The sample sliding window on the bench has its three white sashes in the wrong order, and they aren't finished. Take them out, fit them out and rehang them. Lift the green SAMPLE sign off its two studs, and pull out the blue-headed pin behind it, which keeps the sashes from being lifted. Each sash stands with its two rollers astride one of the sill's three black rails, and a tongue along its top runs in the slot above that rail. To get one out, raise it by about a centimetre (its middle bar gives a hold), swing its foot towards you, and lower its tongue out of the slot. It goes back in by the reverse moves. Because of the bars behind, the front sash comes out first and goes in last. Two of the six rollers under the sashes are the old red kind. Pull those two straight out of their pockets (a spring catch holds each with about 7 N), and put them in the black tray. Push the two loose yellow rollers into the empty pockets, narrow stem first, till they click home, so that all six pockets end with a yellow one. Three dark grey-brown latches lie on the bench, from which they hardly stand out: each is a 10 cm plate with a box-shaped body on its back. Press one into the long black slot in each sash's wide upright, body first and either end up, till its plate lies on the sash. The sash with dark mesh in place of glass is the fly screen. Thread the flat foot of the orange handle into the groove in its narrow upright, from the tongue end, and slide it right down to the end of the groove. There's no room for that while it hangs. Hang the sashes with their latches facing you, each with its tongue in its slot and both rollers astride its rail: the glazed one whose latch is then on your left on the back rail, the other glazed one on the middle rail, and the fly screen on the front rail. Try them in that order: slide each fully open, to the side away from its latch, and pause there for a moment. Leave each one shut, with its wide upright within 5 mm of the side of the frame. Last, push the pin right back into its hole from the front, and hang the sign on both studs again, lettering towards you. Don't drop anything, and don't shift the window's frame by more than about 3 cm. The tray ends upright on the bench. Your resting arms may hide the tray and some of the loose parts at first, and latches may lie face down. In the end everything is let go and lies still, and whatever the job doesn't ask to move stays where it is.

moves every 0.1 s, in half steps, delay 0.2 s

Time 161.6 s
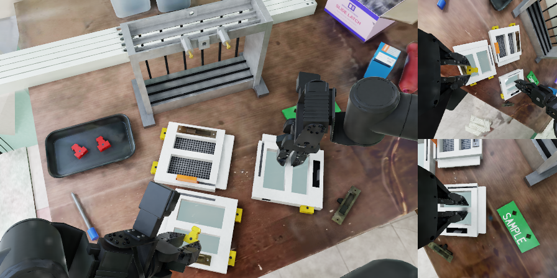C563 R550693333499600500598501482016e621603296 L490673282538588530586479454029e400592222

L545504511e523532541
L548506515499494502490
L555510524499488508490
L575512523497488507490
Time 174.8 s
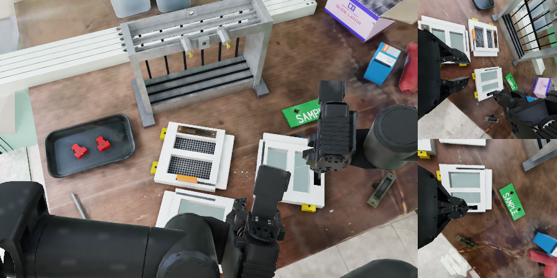C563 R566682325521597514597482482000e629594291 L523669299515582555596500474043e430599261

hold
R505496504499482506540
R508494506498466510540
R522490510499464508538
R519488511500464511519
R519488511500464511507
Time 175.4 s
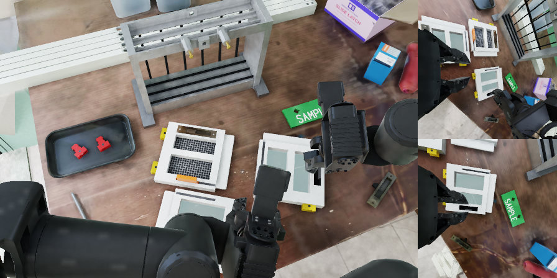C563 R567682325513598515599487498031e632592289 L523669299515582555596500474043e430599261

R521488512500464511500
R519488511500464511500
R519486511500464509500
R517488510500464511500
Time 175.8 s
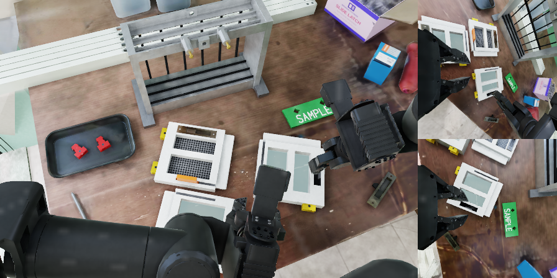C563 R569681326500599516596496526043e637587284 L523669299515582555596500474043e430599261

R517488510500464511500
R522488510500464511500
R517486510500464511500
R519486511500464509500
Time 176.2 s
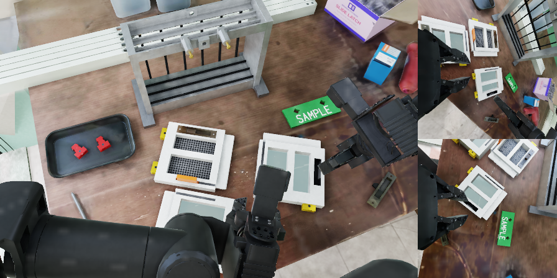C563 R572679327488598513586504552043e640584281 L523669299515582555596500474043e430599261

R516486509500464511500
R515488505500464511500
R517488506500462511500
R516488503498462510500
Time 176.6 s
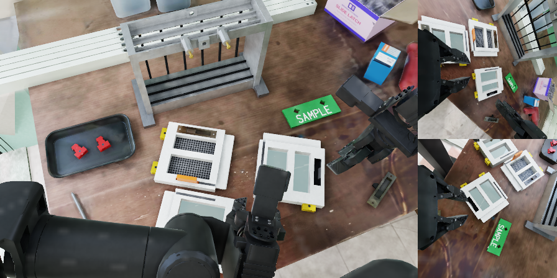C563 R574677328477597507568511573043e641581278 L523669299515582555596500474043e430599261

R516488503500464511500
R515492500500464511500
R520496494498462510500
R520498496498462510500
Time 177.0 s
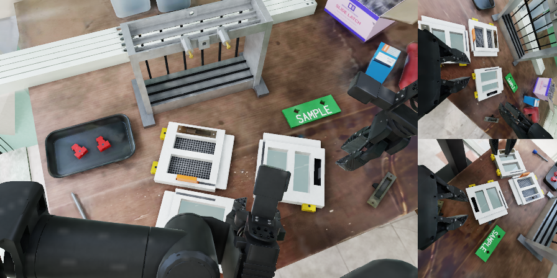C563 R576675330469595500547515587043e643580275 L523669299515582555596500474043e430599261

R523500497498464510500
R526500496498464510500
R528500497500464511500
R529502498500464511500
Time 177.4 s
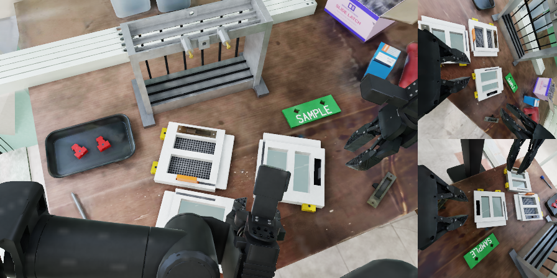C563 R580674329462592488515519597043e645579271 L523669299515582555596500474043e430599261

R530504496500466511500
R530506496499466513500
R529506493499464513500
R534510493501464512500
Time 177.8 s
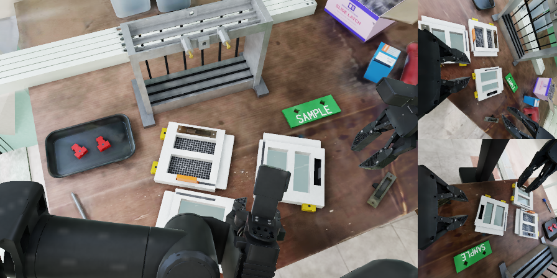C563 R584673328459588477486519597043e645580271 L523669299515582555596500474043e430599261

R535510491501464512500
R541516486501464513500
R546520485502464514500
R550528481504468515500
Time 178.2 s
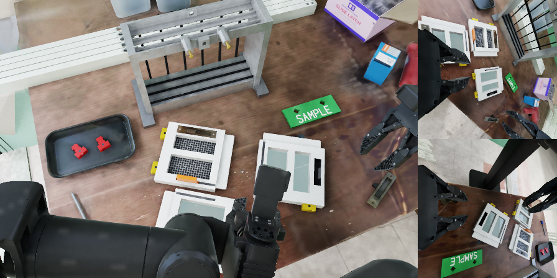C563 R590674326458584466458515590043e644582274 L523669299515582555596500474043e430599261

R546528481503474512500
R542524479502480510500
R523514488502490505500
R519512491501492503500
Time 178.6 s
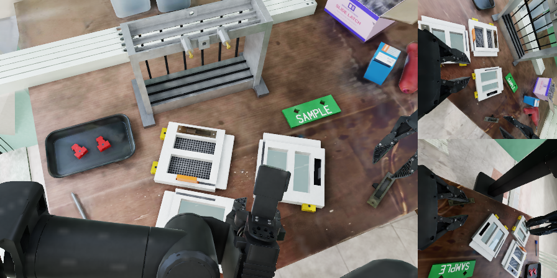C563 R599678322458581460438507578043e641587278 L523669299515582555596500474043e430599261

R517510492502490505500
R519512491500490504500
R517510490500492504500
R514510493500494504500
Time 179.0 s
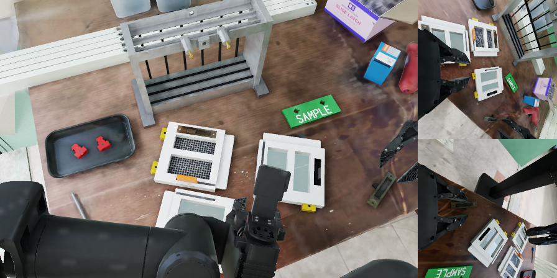C563 R603680321458580458432504574043e639590280 L523669299515582555596500474043e430599261

R514510493501494503500
R514508493501492503500
R514508493500492504500
R509506495
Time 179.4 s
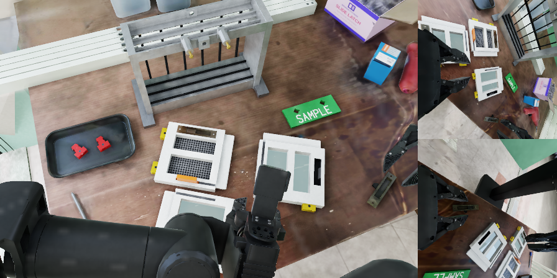C563 R605682319458579456428501570043e637593282 L523669299515582555596500474043e430599261

R503504497e502508495
hold
hold
hold
